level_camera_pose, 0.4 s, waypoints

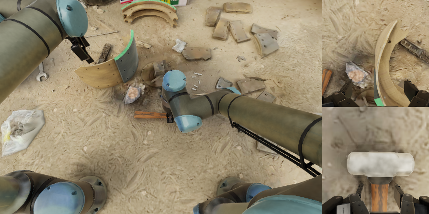R 42 724 278, 0 100 0, -4 0 -100, 55. L -290 485 454, 16 99 5, -35 1 94, 87. Camera 745, 0 91 41, 100 0 0
R510681320500600500496500400055 L428621363516599505465501594087

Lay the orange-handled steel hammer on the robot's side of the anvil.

R511677319500600500496500400055 L428621364516599505465501594087
